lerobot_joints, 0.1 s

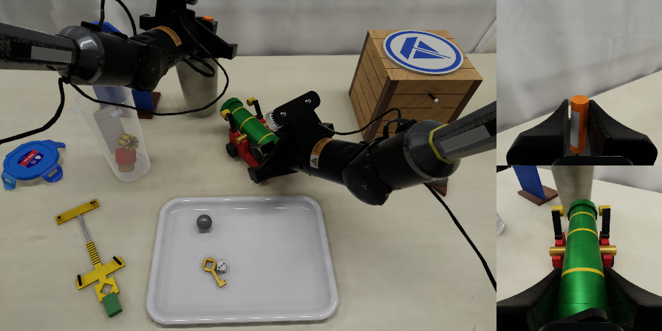R joints 28 120 -52 -15 -32 9, 417 -29 51, 66 54 -52, 62 -79 -3, 42. L joints -21 127 -84 2 -22 2, 583 81 170, 90 -34 -27, -37 -92 -9, 17. Camera 20 10 484, 63 -1 -78, 1 -100 2
{"right_j1.pos": 27.5, "right_j2.pos": 120.1, "right_j3.pos": -52.4, "right_j4.pos": -15.2, "right_j5.pos": -32.3, "right_j6.pos": 9.4, "right_grip.pos": 43, "left_j1.pos": -21.5, "left_j2.pos": 127.3, "left_j3.pos": -84.1, "left_j4.pos": 2.5, "left_j5.pos": -22.0, "left_j6.pos": 2.1, "left_grip.pos": 17}

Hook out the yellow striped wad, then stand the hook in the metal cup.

{"right_j1.pos": 27.7, "right_j2.pos": 120.3, "right_j3.pos": -52.2, "right_j4.pos": -14.6, "right_j5.pos": -32.7, "right_j6.pos": 9.0, "right_grip.pos": 0, "left_j1.pos": -21.5, "left_j2.pos": 127.3, "left_j3.pos": -84.1, "left_j4.pos": 2.5, "left_j5.pos": -22.0, "left_j6.pos": 2.1, "left_grip.pos": 0}
